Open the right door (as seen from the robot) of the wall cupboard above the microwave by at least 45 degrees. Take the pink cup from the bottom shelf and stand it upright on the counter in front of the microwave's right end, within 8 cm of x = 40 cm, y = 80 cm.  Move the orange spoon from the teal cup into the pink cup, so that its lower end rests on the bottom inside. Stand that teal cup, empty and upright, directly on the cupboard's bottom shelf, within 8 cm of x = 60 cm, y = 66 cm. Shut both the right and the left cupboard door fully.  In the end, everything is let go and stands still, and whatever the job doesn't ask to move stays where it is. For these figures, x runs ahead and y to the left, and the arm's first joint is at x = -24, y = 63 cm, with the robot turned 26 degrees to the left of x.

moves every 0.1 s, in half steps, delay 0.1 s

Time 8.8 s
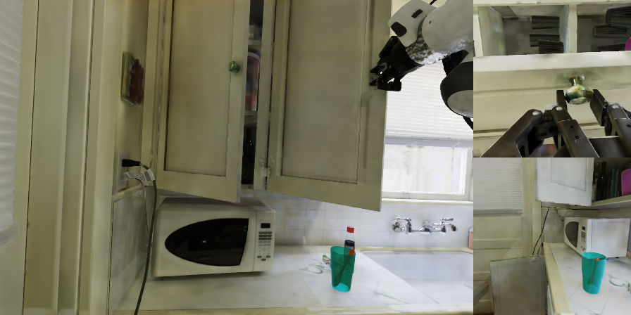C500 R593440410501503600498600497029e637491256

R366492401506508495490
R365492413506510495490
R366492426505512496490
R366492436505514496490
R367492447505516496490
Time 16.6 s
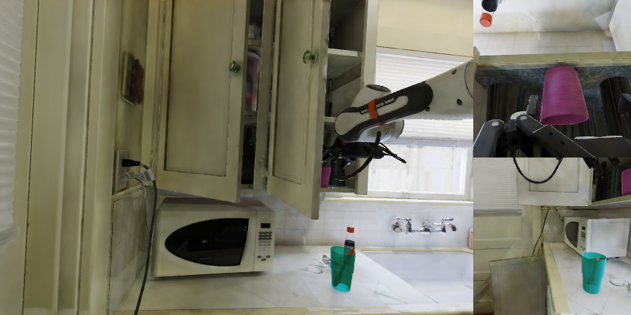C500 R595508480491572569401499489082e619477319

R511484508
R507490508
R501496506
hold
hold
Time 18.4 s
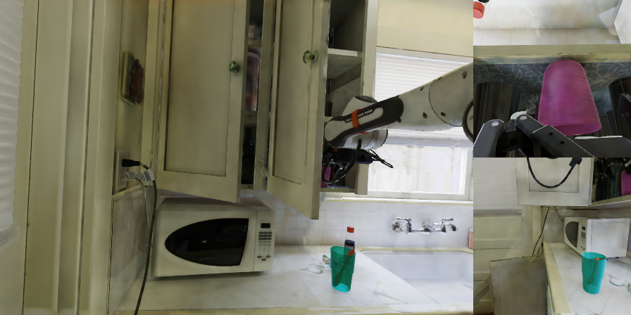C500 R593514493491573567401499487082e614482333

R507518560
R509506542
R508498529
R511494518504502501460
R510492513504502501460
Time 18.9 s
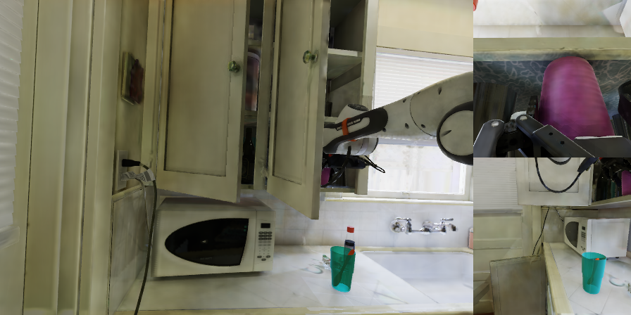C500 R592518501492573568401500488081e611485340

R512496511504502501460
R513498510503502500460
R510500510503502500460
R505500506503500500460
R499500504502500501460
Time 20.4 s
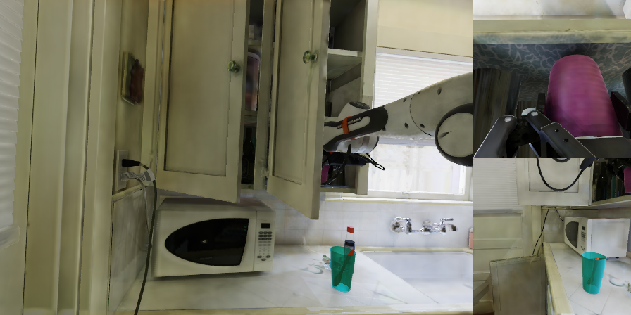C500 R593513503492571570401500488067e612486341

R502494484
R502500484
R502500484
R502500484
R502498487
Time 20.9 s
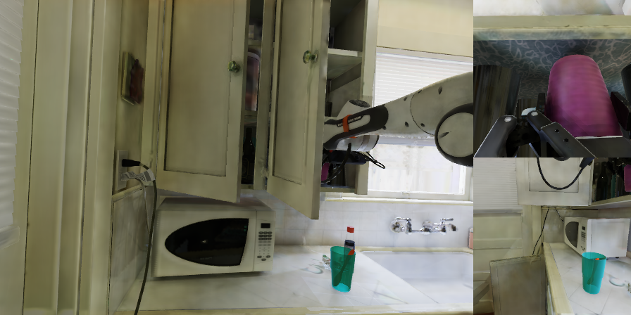C500 R593513503492571570401500488067e612486341

R503496490
R502498491
R501500496
hold
R501504498
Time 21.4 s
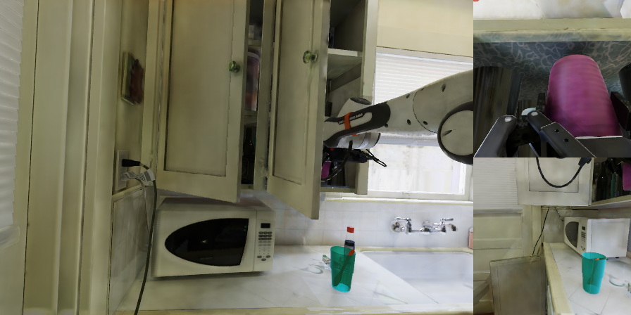C500 R594512501491572569401500488067e612485340

R500504500
R500504500
R500504500
hold
hold
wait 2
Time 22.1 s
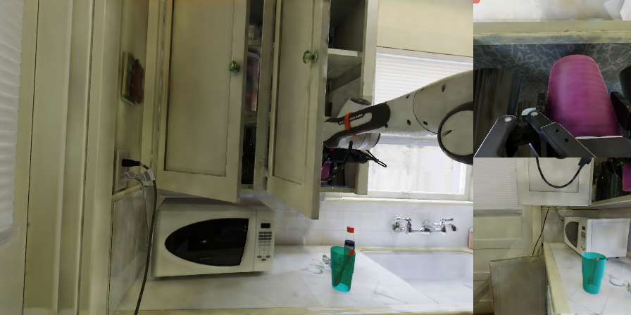C500 R594512501492572569401500488067e612485339

hold
R500498487
R499498474
R494496438
R491494403
R486496369
R486500346
R479524349500494503490
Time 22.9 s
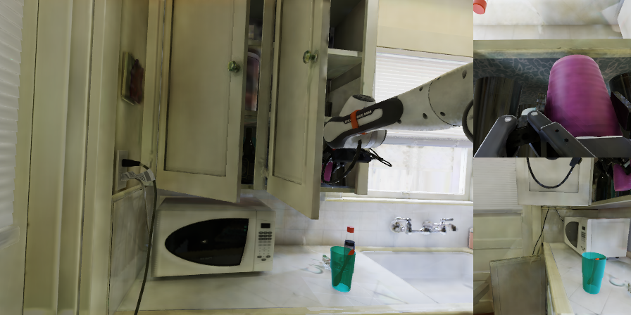C500 R593512490493572569401501489067e615481330

R472550358500492503490
R459598389500488503490
R448636416502484501490
R439664438502482501490
R435676453502480501490
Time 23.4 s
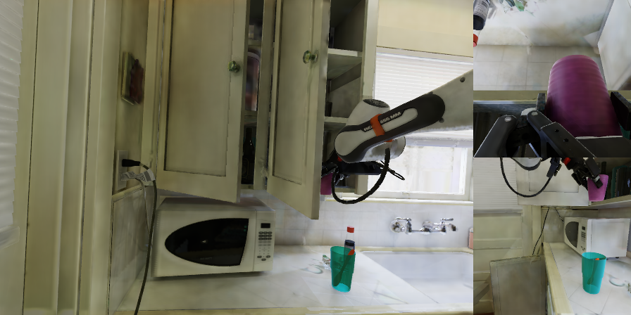C500 R585528468488573568402500482067e620476313

R437674460503480500490
R440670467503480500490
R450664477503484502490
R458660486503486502490
R471654495503490500490
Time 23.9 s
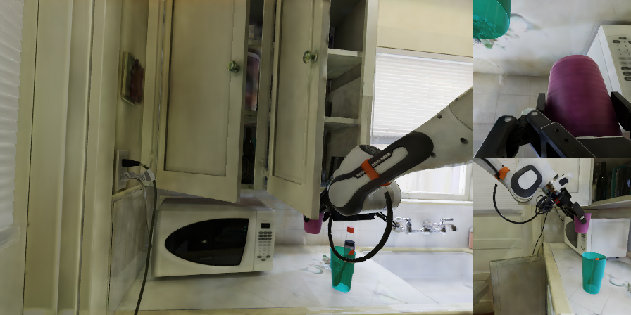C500 R572562460479573565404498470067e617477318

R482638504504496495490
R492602511505496496490
R498590516505498496490
R506570519
R511594518e518536589
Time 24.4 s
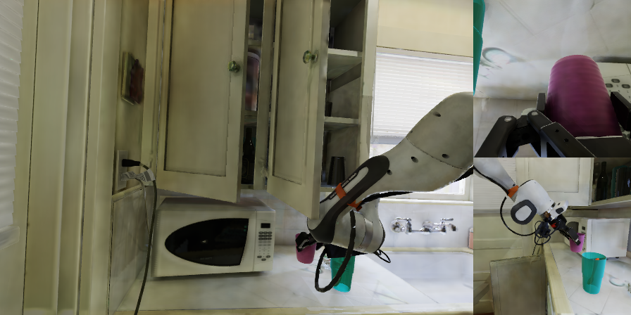C500 R568583457478573564405500467067e610481330

R512610517
R505624516
R502606517
R501586518
R503558522
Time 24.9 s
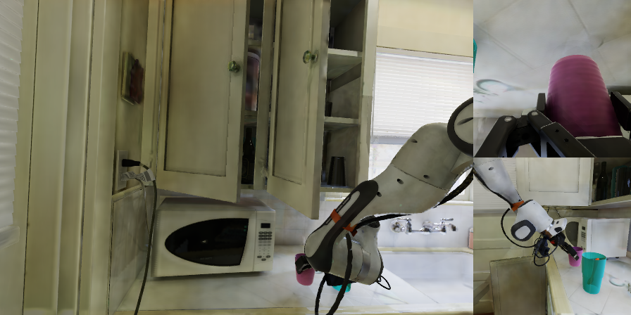C500 R568601456478573564405500468067e612486342

R505538526
R505518529
R505506529
R507500528504500501517
R508498526504500501517
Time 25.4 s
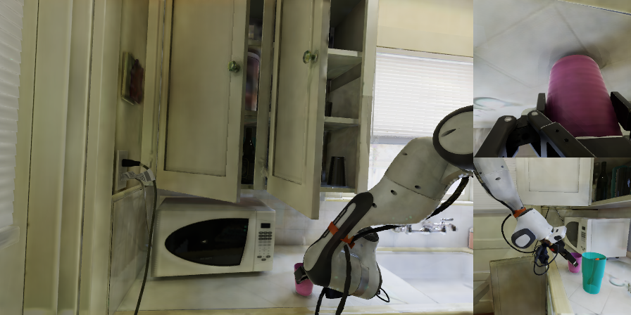C500 R568608456478573564405500468067e612490348

R509498524504500501517e499508512
R507502520503500500512e497508510
R505504514
R501504506
R494500501
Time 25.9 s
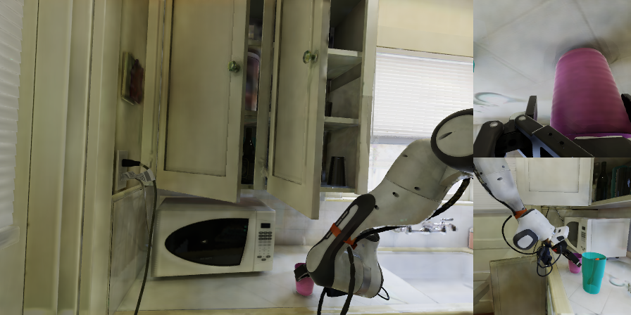C500 R569608459478572565406501467083e613491350

R496500499
R497498498
hold
hold
R504498498
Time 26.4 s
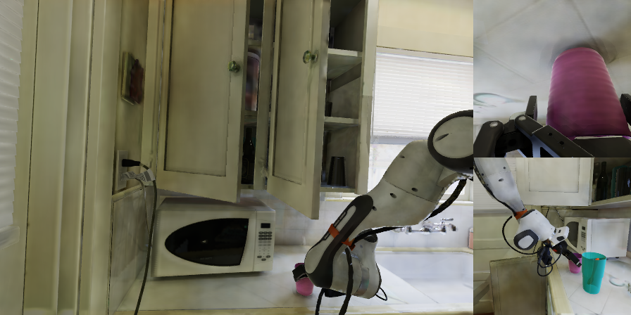C500 R568608459478572566405500467083e612492350

R504498498
R502498497
R501498498
R500498497
R500498497
R500498497
R501498498
R501498498
R502498497
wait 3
R502500497
R501502496
R502488491
R502474484
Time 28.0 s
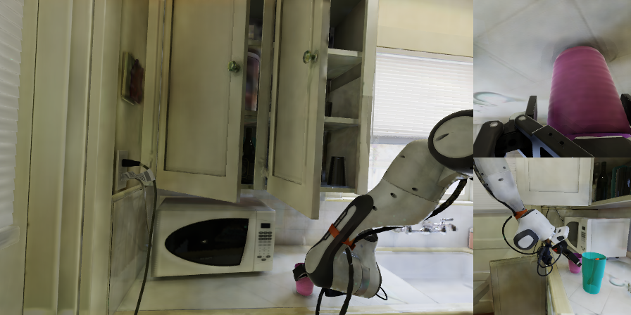C500 R568608459478572566405500468083e612491349

R503438470
R502406454
R513386450495508504500
R527374448491516506500
R559388469482532517486
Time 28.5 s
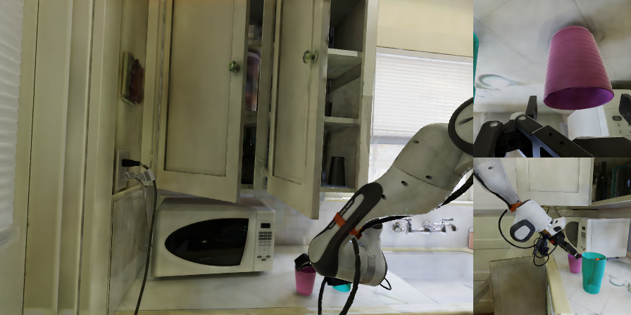C500 R570595456478571567405499470083e612485339

R550422480482528517486
R533456490486518512488
R512488494489510504500
R494506495491506498500
R488512496494506495500
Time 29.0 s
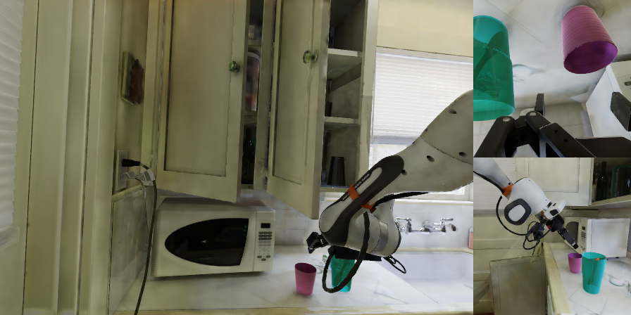C500 R578582454481575564402491482069e613478323

R491512496498508493500
R533486510486534502500
R569462525477560510488
R600434543468582516488
R605422554464590521482
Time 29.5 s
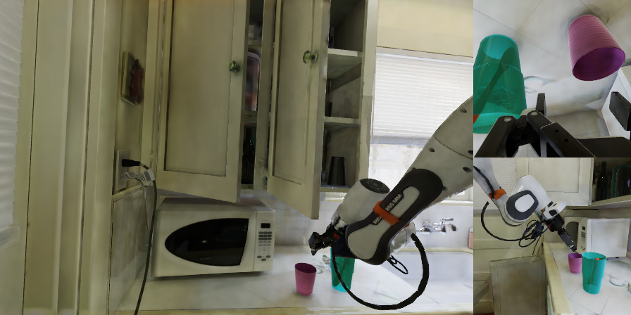C500 R583582453490580559401488500063e616478322

R590430553465590523491
R565458550462590527488
R545484549461588528500
R529506552461588528493
R518520556460588530500e464540613
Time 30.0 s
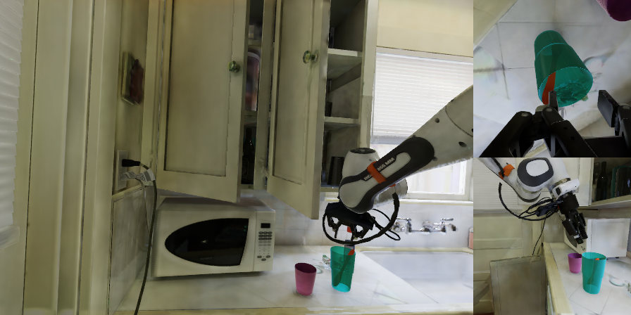C500 R602570457509592539421482559045e617478321

R513528560460588530493e457550626
R507530560459592531500e453560632
R498524562462586527495
R493520562466574522500
R486518555474554515500
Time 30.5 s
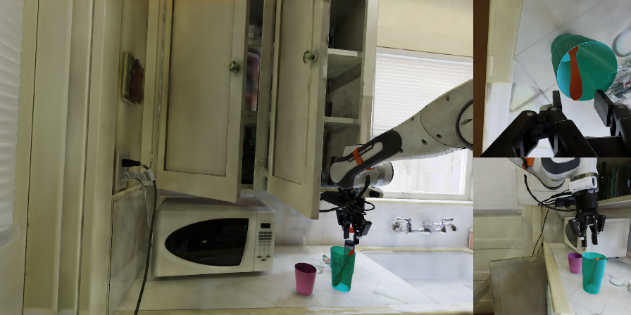C500 R610573461505599511470491595037e614483336

R481518548480538513500
R475514539488520509500
R473512532494510505500
R473510525496502505500
R473508519
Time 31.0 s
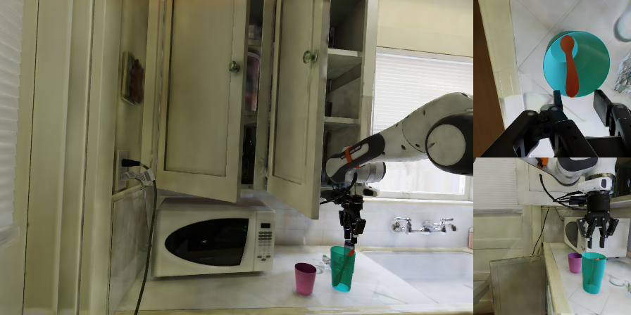C500 R611574465502600501492499600036e612488345

R474508518496498505500
R474508518496498505500
R478508519
R484508515
R491504508
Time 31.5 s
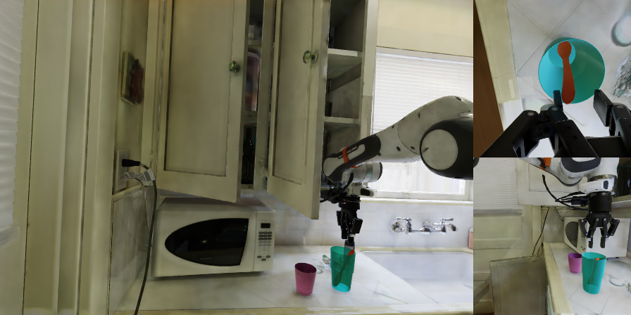C500 R609575467501600500493500600036e611490348

R495500504
R497496498
R498496496
R499496494
R499498494
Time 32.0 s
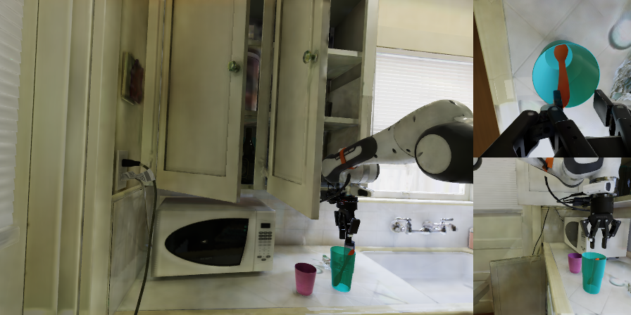C500 R608575469501600500492500600036e610491349

R500498493
R500498493
R500498493
R500498493
R500498493
R499500494
R499502494
R501502496
hold
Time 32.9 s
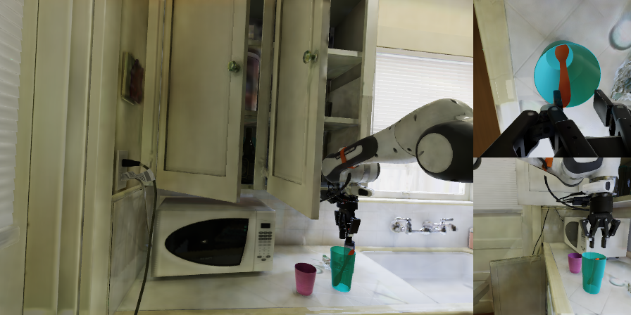C500 R608575468500600499492501600036e610491349

hold
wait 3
R500512500502502501500
R501524496502506501500
R502540494502508501500
R500554493502510501500
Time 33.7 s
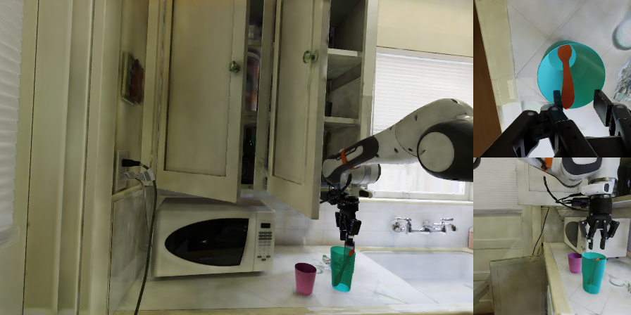C500 R608577467500600499492501600036e610491348

R499560494503510500500
R497562498503508500500
R499554502503506500500
R504546505
R511532508502504501495
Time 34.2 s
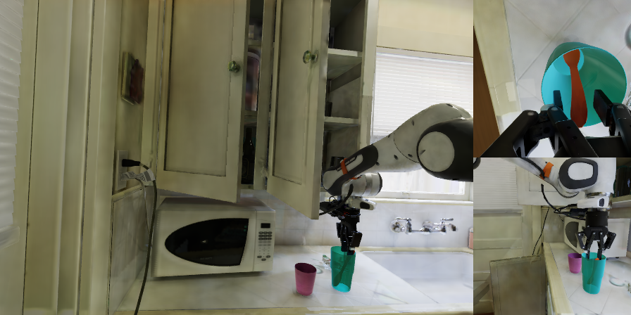C500 R609587465500600499494501600036e610491348

R516522512502504501495
R515514514
R514510515
R511508516
R509508514
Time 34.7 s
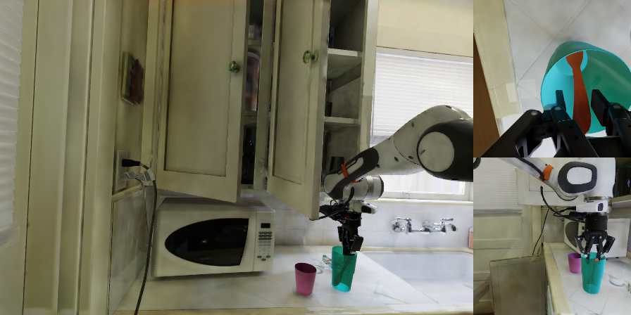C500 R610589464500600499495501600031e610491349

R508508516
R509508514
R506506512
R503502510
R501498508
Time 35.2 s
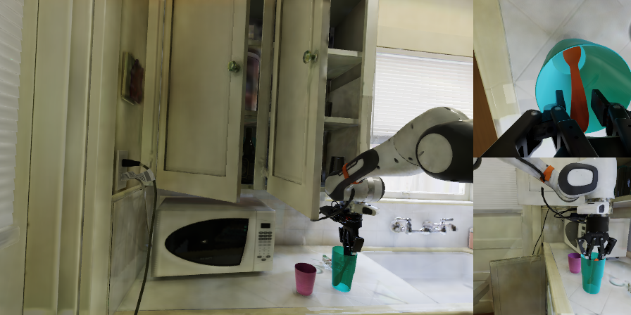C500 R611590465500600500496500600031e610491349

R500496507
R499496504
hold
hold
R501500496
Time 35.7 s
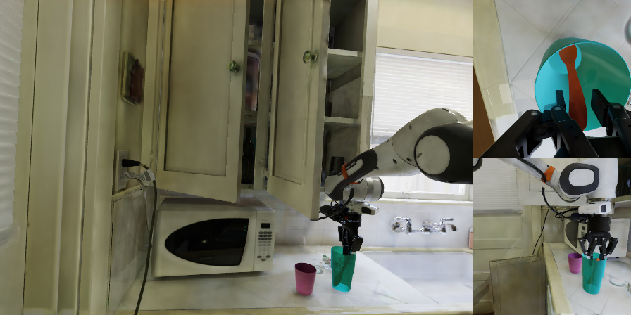C500 R611590467500600501496499600031e610492350

R501500496
R501500496
R499500494
R498500496
hold
R503498500498500499492
R506498502498500499492
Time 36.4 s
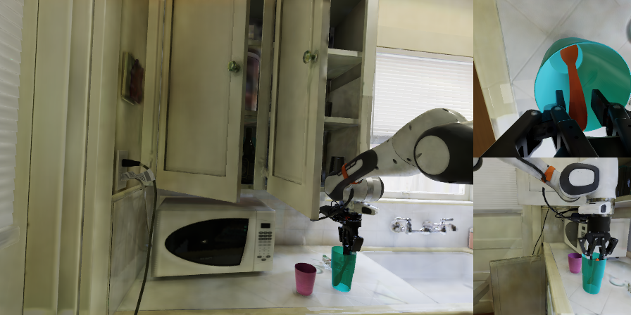C500 R611590466500600500496500600031e610492350

R506498505500500500493
R505500504
R503500502500500500477
R503500502500500500477
R502500501500500500477
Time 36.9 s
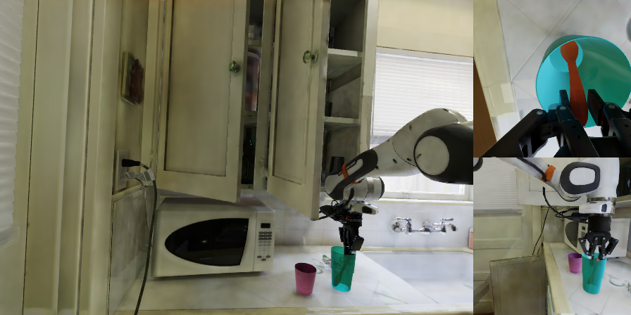C500 R611590466500600500496500600021e610492350

R502500501500500500481
R500500503500500500481
R499502502500500500481
R500502500
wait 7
R497486500501502496490
R496472499500502493490
R500446497499504492490
R506422495500506490490
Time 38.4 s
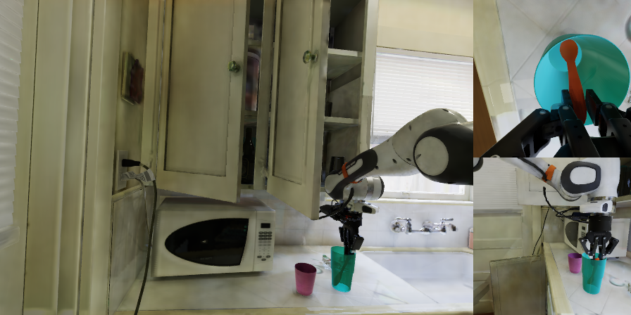C500 R612589467500600499496501600019e610492350

R520400493501508496490
R536384489500510500490
R541368486500512500490
R536358485500512500490
R524356485500512500490
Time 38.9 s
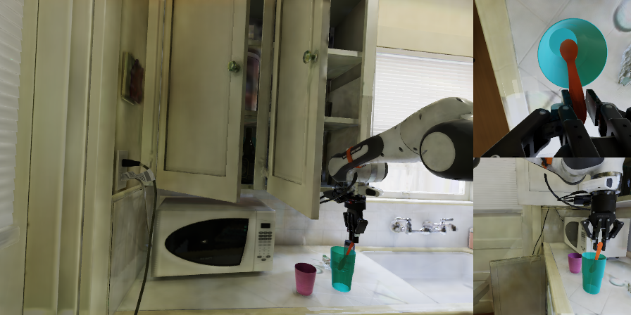C500 R616572466501600498499502600019e612490348

R514358485500512497490
R473392482500512497490
R437428477499514494490
R403470472499514494490
R381498465498514493490
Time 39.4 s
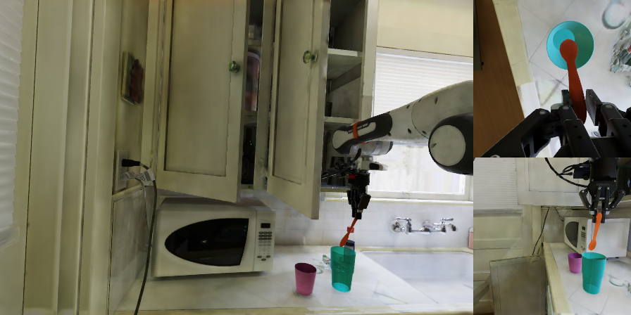C500 R611551463499600498505502600019e612488345

R385526460498512493490
R395546456499512492490
R413556456500512493490
R425556460504510495490
R445542466505510496490
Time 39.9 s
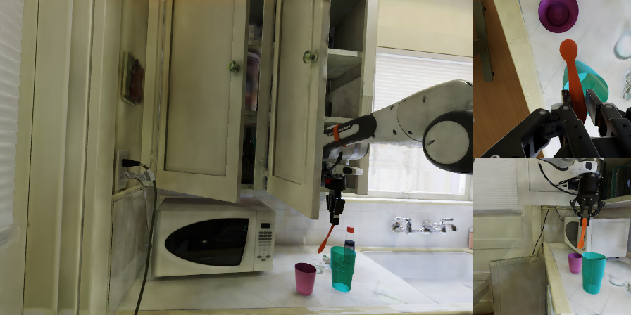C500 R591558459500600494509506599019e608488343

R463526472505508496490
R484508478505506496490
R495498484507504498490
R500492487507504498490
R501492488507504498490
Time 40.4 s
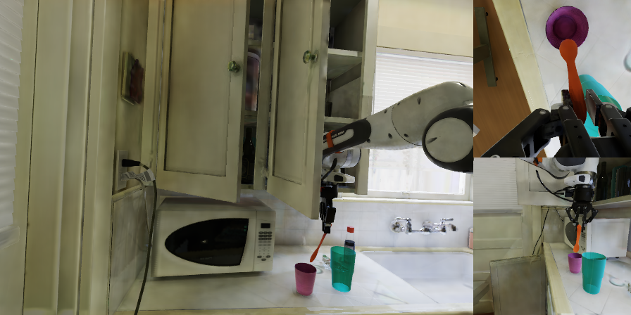C500 R585564456501600494511506599019e606487342

R501492488505504496490
R500492490505504496490
R500494490505504496490
R499496492
R499498494
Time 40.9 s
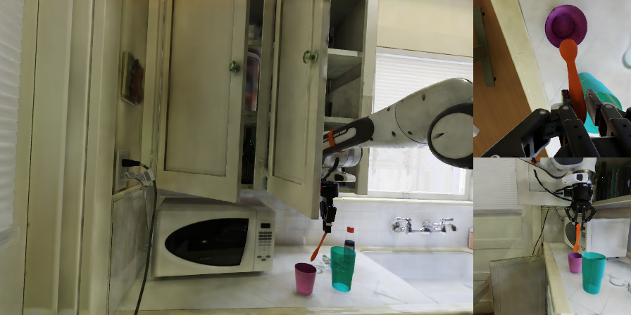C500 R585563455502600496513504599018e607486340

hold
hold
R502502504
R502502504
R501502506
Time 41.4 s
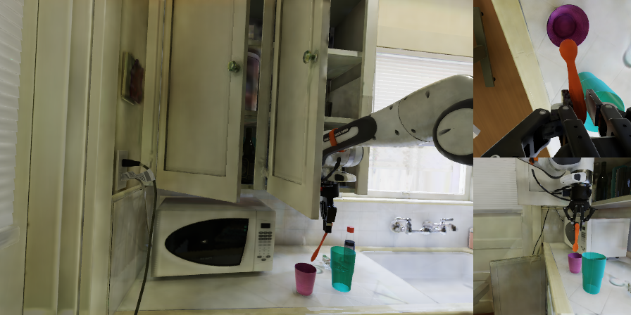C500 R585562454502600497513503599018e607485339

R501502506
R501502506
R501502506
R501502506
R495514504
R490526503
R483558502
R474584501
R467604500
R466612499
R468598499
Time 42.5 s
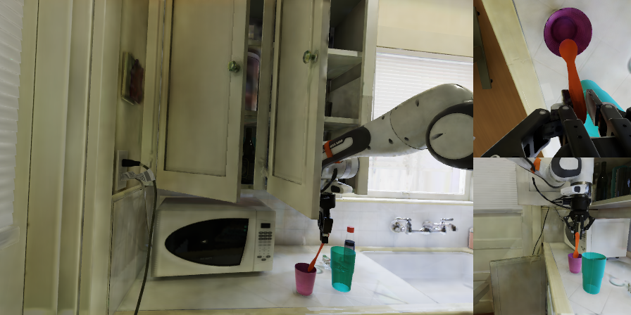C500 R582574455503600497513503599018e606487341

R471580498
R477554497
R480536497
R482518497
R485508496
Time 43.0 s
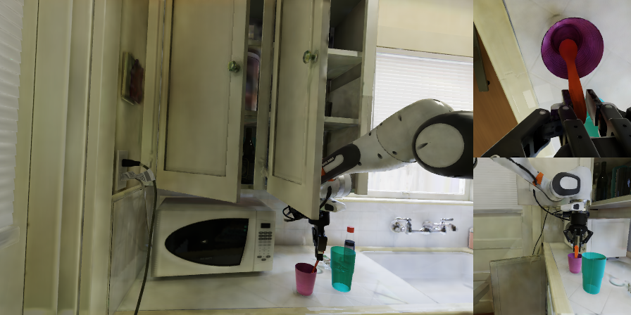C500 R579588456504600497513503599018e603490344

R488502496499500504519
R489502494499500504519
R489502494499500504519
R491502496499500504513
R494500495
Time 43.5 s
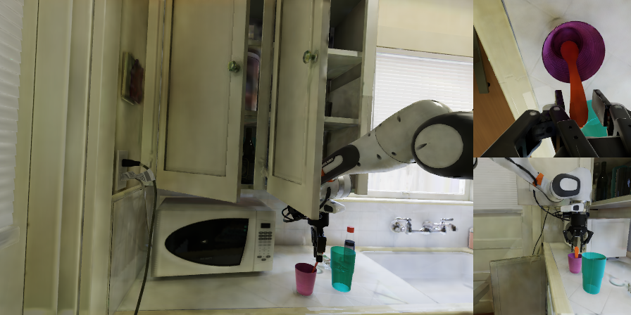C500 R578589456503600497513503599035e603490345

hold
hold
hold
hold
hold
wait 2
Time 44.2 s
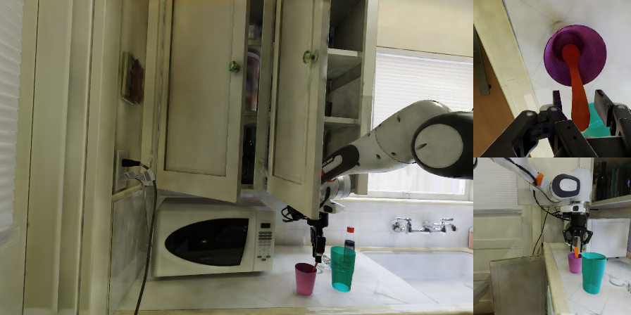C500 R577589455502600497513503599038e602490345

hold
hold
hold
hold
hold
hold
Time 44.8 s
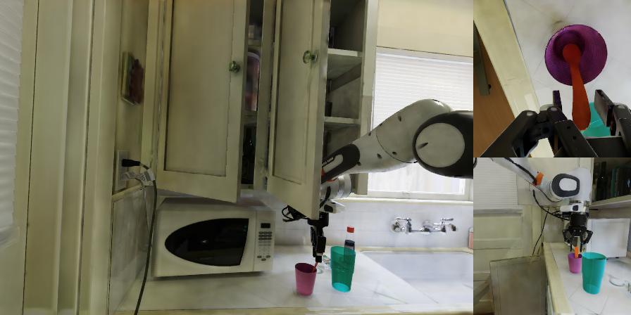C500 R577588455502600497513503599038e603489344

hold
R500488503
R500474503
R502444504
R505416504501496498500
R519418502506480492500
R533430503512466484500
R551460499518450476500
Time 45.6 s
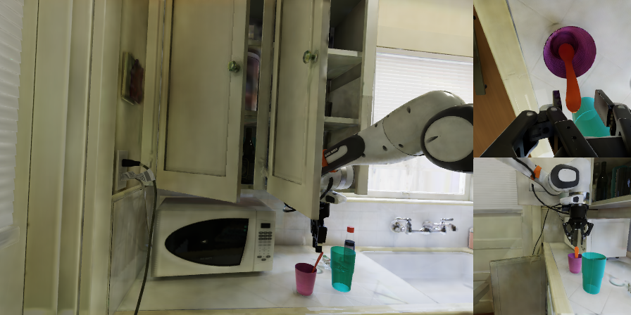C500 R578579456501600500508499600038e605487341

R561484496525438471500
R565500494527432471500
R566506490530428470500
R565504487529426472500
R565500484529426472500
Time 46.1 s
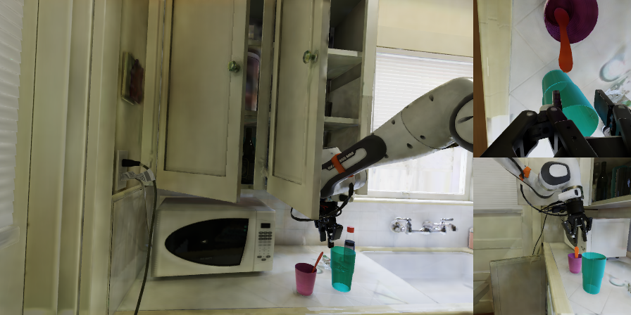C500 R588575458514597520468485593038e609482332

R565496484529426472500
R564496486531426473500
R564496486531426473500
R565496487532426471500
R564496488530426470500
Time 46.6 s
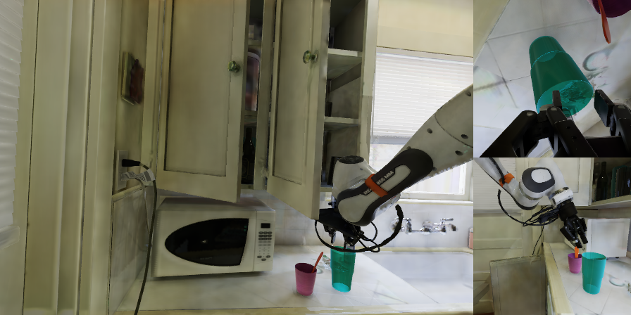C500 R599576458513588546426477564038e617478323

R563494490530426470500
R562494492530426470500
R562494494530426470500
R558496496527430471500
R554498498529438469500
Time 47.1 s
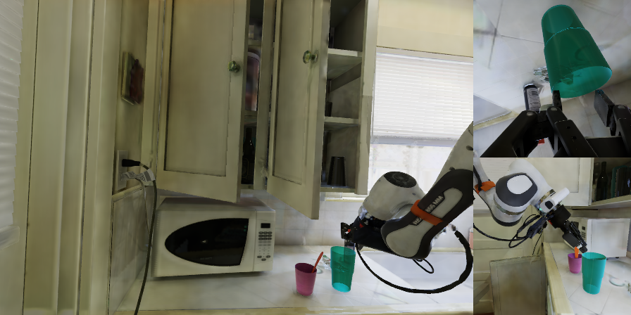C500 R610575457499574567403483518038e623477319

R532500501517456480500
R515502506509466484495
R510502513505474486495
R510498523503484490500e474512551
R513498532502492491500
